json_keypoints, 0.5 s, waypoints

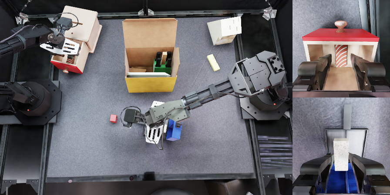R -122 -26 56, 2 -2 -100, 98 -21 2, 30. L 190 345 69, 11 -3 -99, 24 97 0, 39. Camera -285 9 1010, 29 0 -96, -2 -100 -1
{"right": {"points": [-124.2, -23.3, 176.0, -146.5, -20.7, 55.5, -98.1, -31.1, 56.5]}, "left": {"points": [177.3, 349.2, 187.9, 197.4, 374.1, 68.5, 183.1, 316.7, 68.8]}}

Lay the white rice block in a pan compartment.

{"right": {"points": [-133.6, -21.4, 170.7, -142.3, -20.3, 50.7, -122.6, -23.9, 50.9]}, "left": {"points": [177.3, 349.2, 187.8, 197.5, 374.7, 68.4, 182.9, 316.1, 68.7]}}
